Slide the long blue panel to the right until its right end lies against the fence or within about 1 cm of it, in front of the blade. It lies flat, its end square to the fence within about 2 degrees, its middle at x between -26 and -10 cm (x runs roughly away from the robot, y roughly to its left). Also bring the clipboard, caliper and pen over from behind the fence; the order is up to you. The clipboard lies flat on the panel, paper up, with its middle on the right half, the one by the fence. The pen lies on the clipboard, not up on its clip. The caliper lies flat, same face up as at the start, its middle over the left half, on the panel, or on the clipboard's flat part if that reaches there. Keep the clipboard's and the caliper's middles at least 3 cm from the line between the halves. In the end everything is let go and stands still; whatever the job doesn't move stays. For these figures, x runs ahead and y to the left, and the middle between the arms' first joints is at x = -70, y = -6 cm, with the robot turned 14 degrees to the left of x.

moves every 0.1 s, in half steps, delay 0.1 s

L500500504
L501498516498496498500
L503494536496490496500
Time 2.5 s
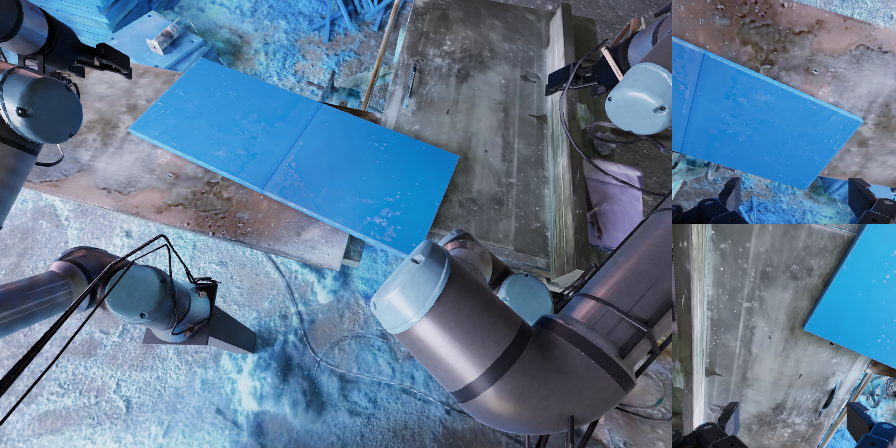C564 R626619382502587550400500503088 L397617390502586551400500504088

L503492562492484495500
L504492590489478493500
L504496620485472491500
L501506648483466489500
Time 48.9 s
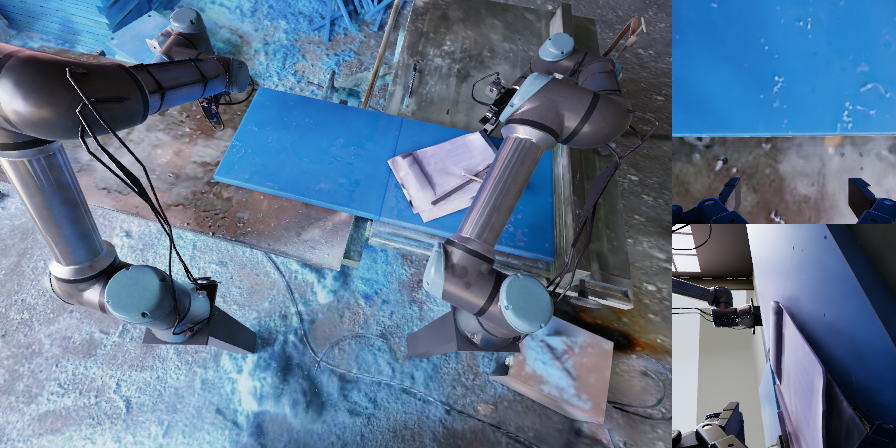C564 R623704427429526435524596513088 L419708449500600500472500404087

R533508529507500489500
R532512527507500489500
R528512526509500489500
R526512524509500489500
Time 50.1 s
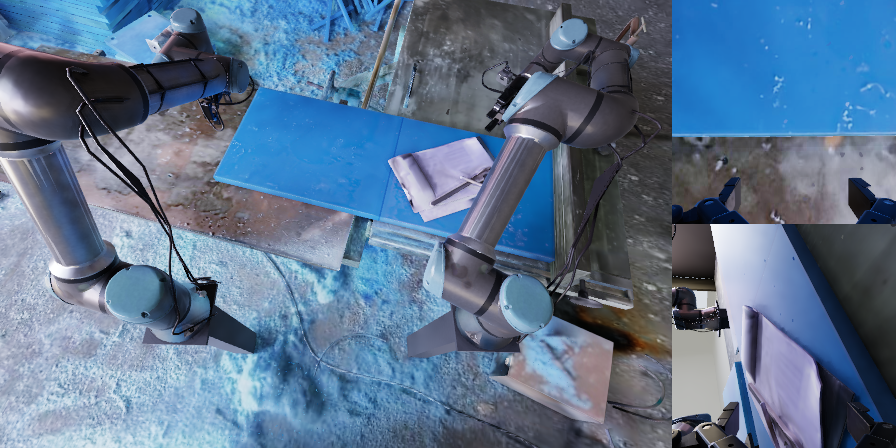C564 R632704435434545440538589525088 L419708449500600500472500404087

R500474500513498485500
R498482498509498489500
R498490500506498496500
R498496500
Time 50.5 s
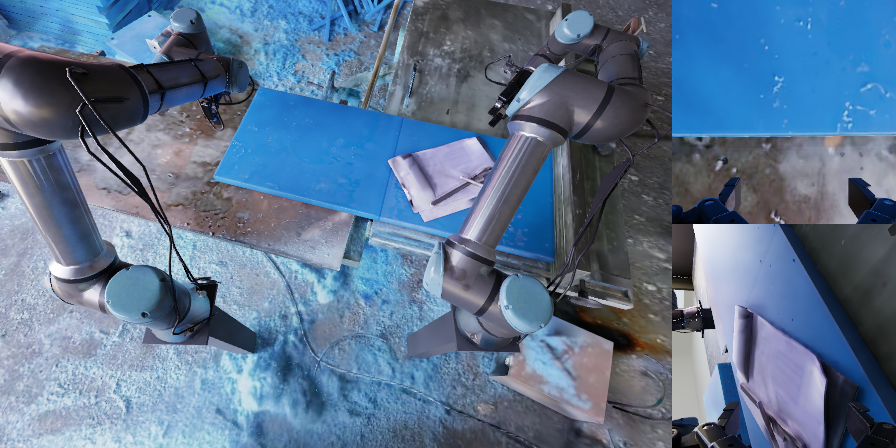C564 R632700435438553443544584530088 L419708449500600500472500404087

hold
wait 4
R500502498498502498500
R500502498497504494500
R498502496495506488500
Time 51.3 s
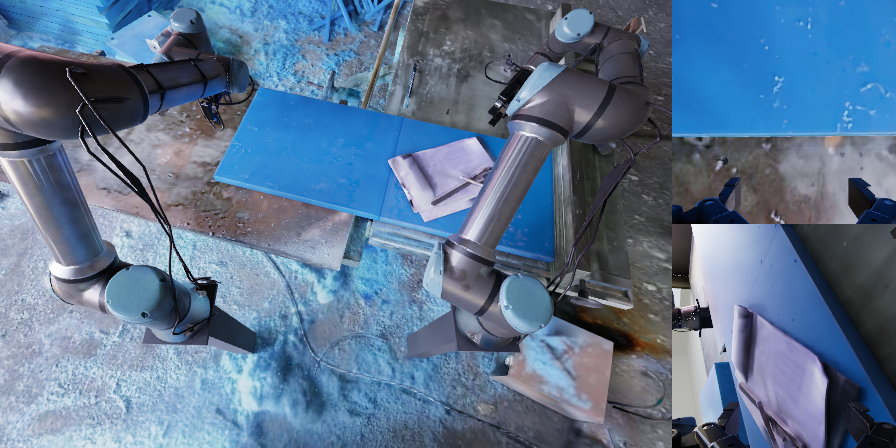C564 R632700435438554443545584531088 L419708449500600500472500404087

R497500492494510482500
R495500488494512474500
R495500484491516467500
R494500480490522459500
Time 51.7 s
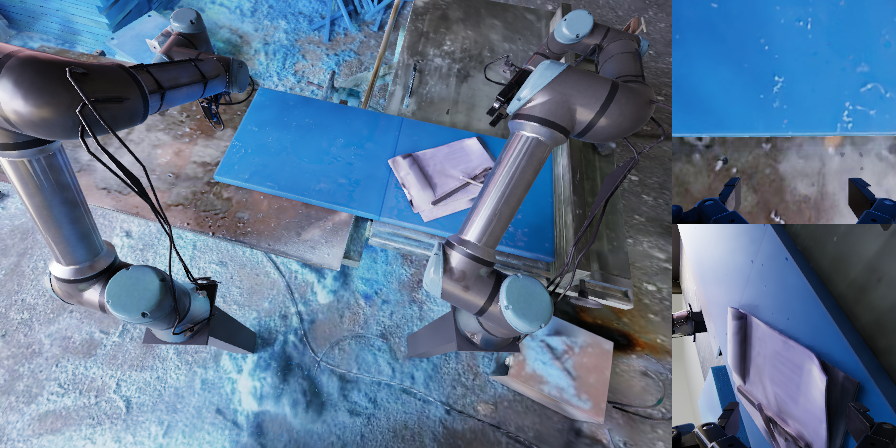C564 R631700434440557444551581528088 L419708449500600500472500404087

R492500477490526453500
R490500473489532447500
R489502469489538443500
R487502463491542441500
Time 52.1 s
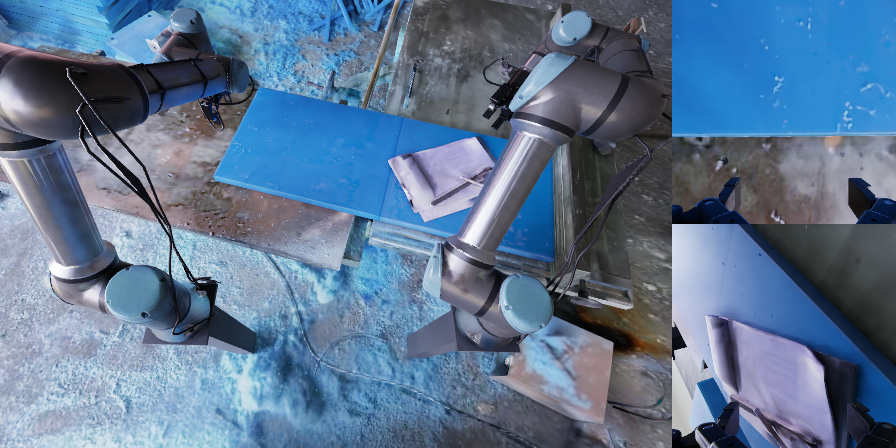C564 R630700432446566447568571518088 L419708449500600500472500404087

R484502457493548436500
R482504451493552436500
R481504447494558434500
R479504442496562434500
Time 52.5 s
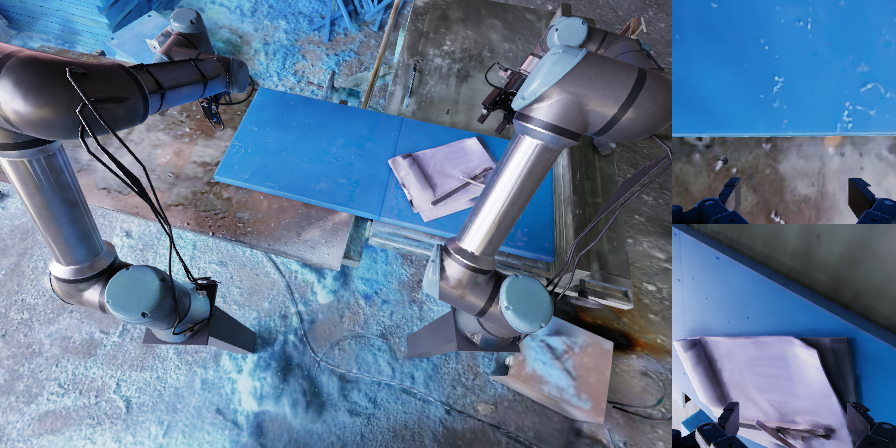C564 R628701426457578455588548498088 L419708449500600500472500404087

R479506438500568434500
R476506434503570436500
R476508430507574439500
R476508428509576443500
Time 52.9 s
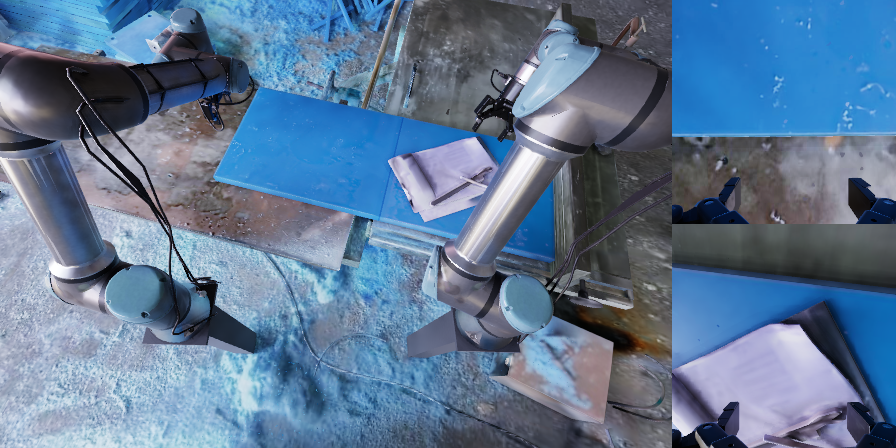C564 R626701420467587464594525476088 L419708449500600500472500404087

R475508424512576447500
R475508424514576451500
R475510422516576454500
R475510424517574458500
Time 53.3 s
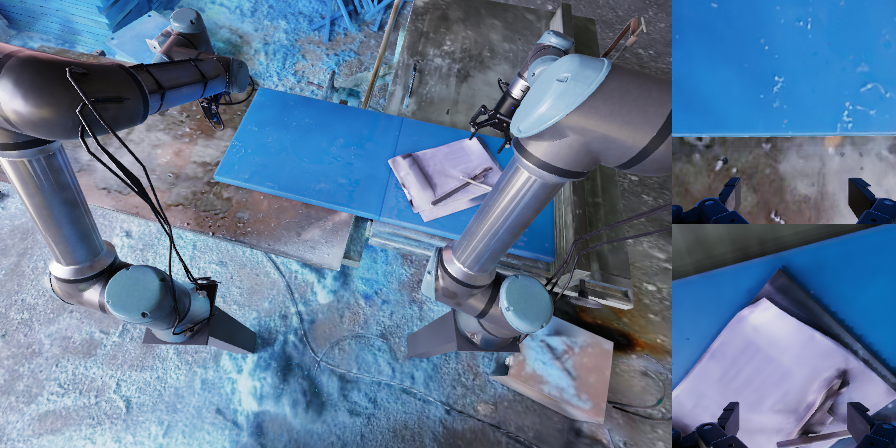C564 R623702411479595476585506448088 L419708449500600500472500404087

R476510426519572462500
R478510430519568466500
R478510434520562472500
R481510437518556476500
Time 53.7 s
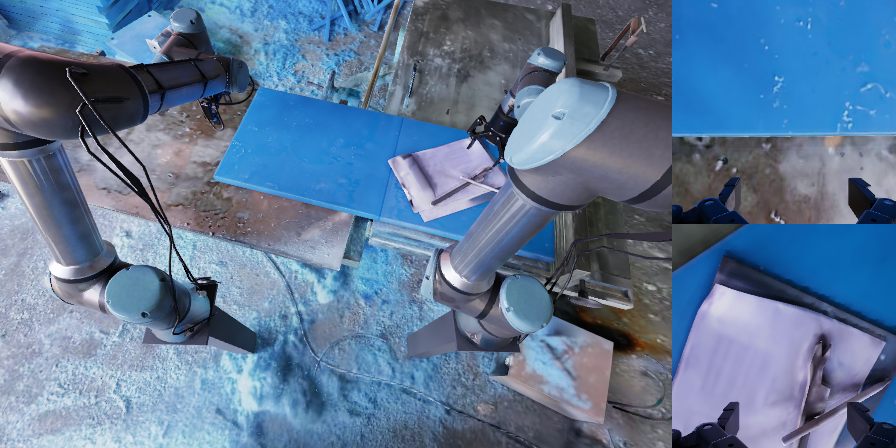C564 R620703402490599488566498425088 L419708449500600500472500404087

R483510445516548481500
R486508453515542485500
R489506463513534489500
R494504472509524491500
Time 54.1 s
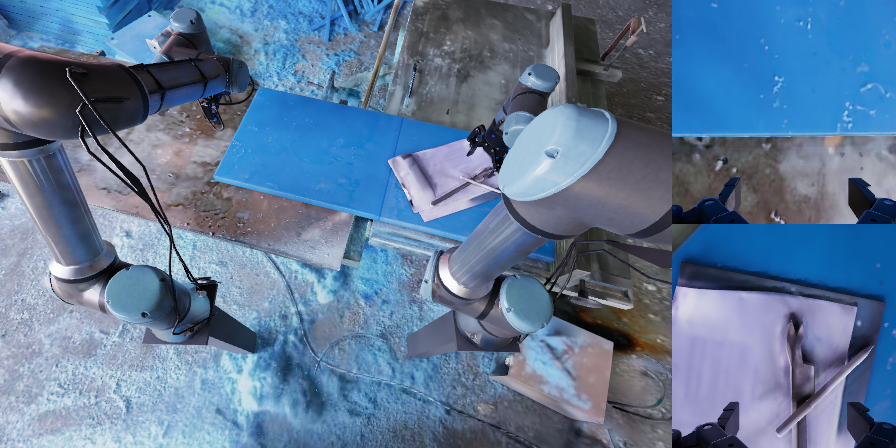C564 R618705395497600496549498413088 L419708449500600500472500404087

R496504482506516496500
R497502490504508498500
R500502496
hold
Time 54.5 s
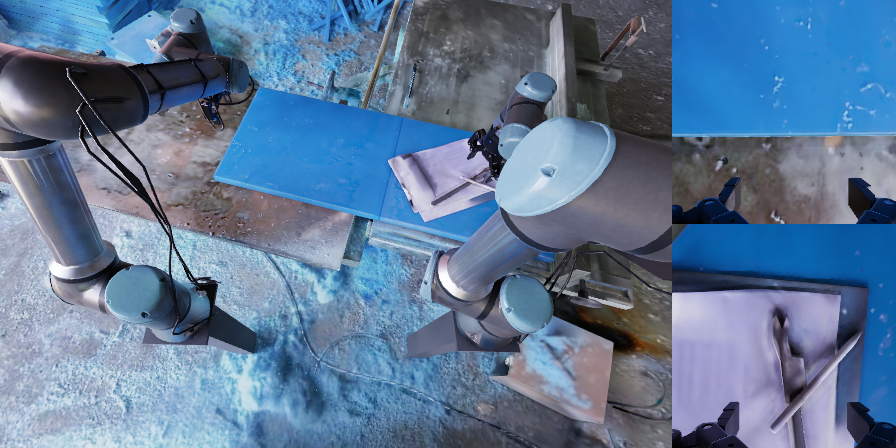C564 R617705392499600500542500409088 L419708449500600500472500404087

hold
hold
hold
hold
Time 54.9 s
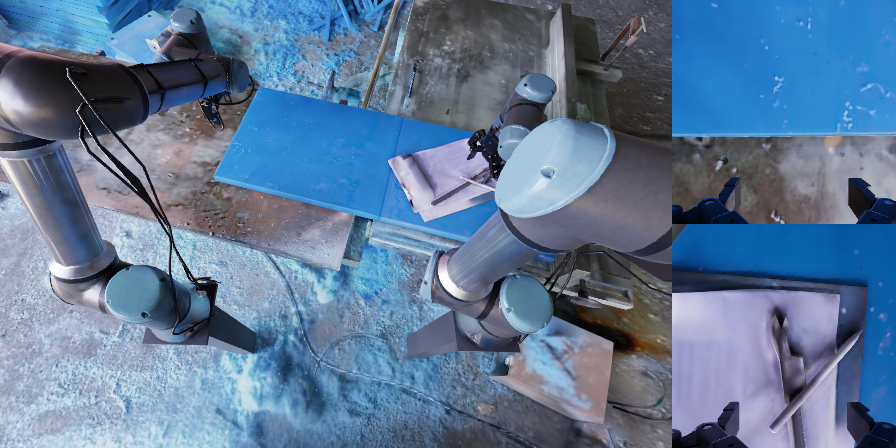C564 R617705392500600500541500409088 L419708449500600500472500404087

R508502495500514500460
R517506490500528500460
R525510486500542500460
R531514483500552500490
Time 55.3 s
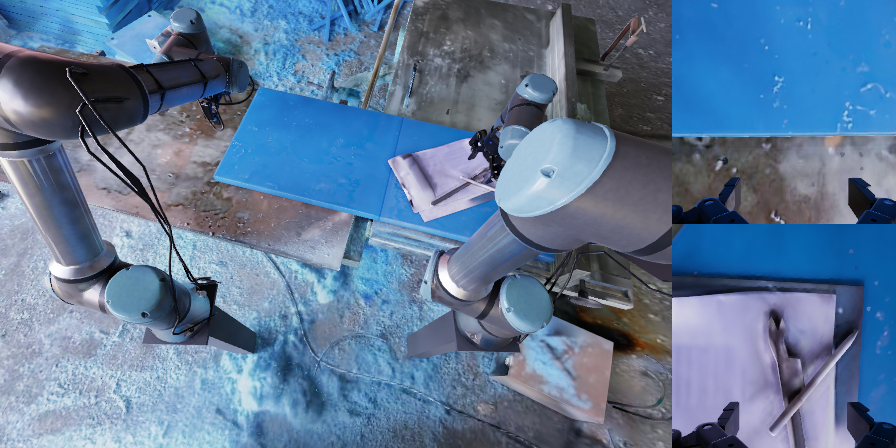C564 R618705392500600500537500407084 L419708449500600500472500404087

R533516481500556500460
R535516481500558500463
R525512484498544500478
R525512486498542500479
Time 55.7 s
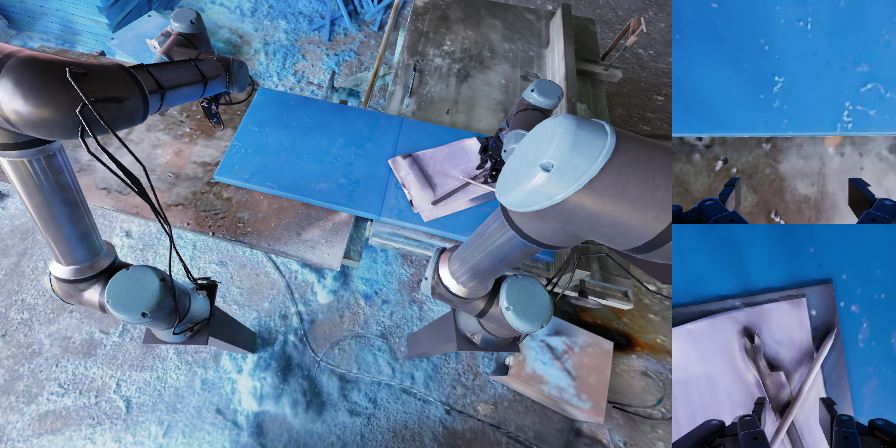C564 R622707389500600500512500401044 L419708449500600500472500404087

R525512486498542500483
R521510488500536500493
R521512486500536500500
R521512486500534500500
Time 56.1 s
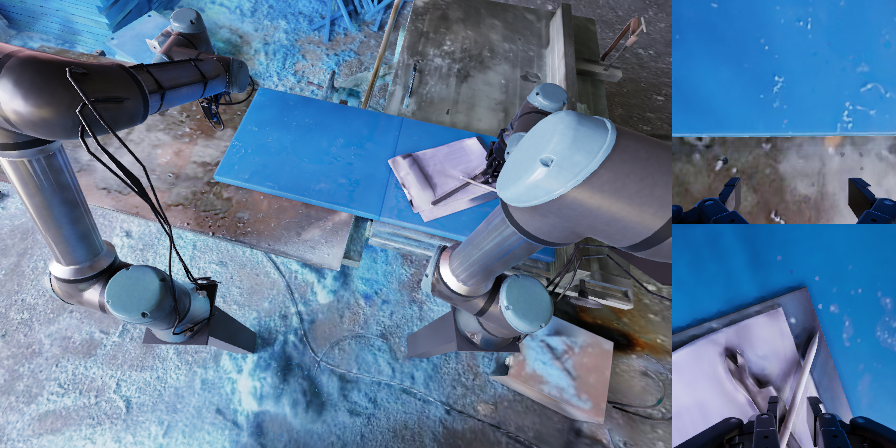C564 R625708388500600500498500400027 L419708449500600500472500404087

R521512488500534500500
R517510490500528500500
R513512493500522500500
R510514495500516500500
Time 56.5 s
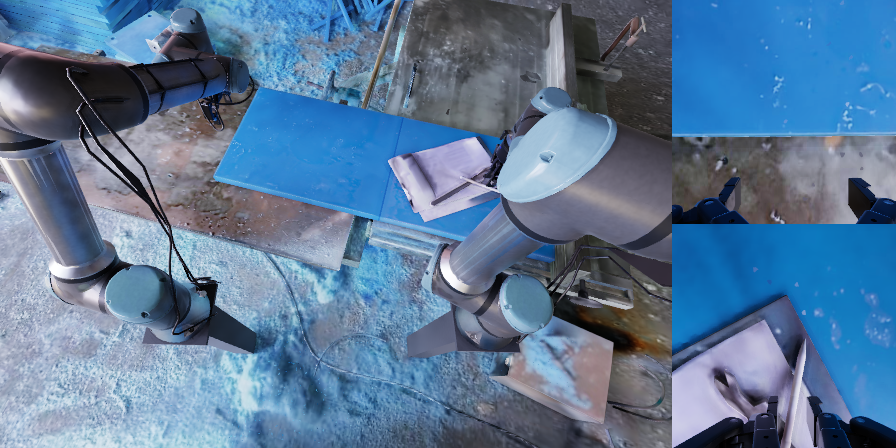C564 R627710387500600500484500401027 L419708449500600500472500404087

R506516496498512500500
R504518496498510500500
R504518496498508500500
R504516496498508500500
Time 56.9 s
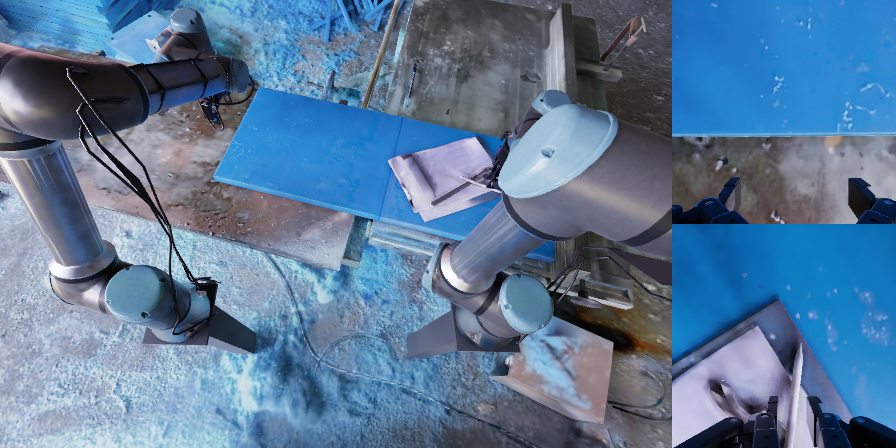C564 R628711386500600500478500402027 L419708449500600500472500404087

R504516496500506500500
R504514498
R504512498500504500500
R502512498
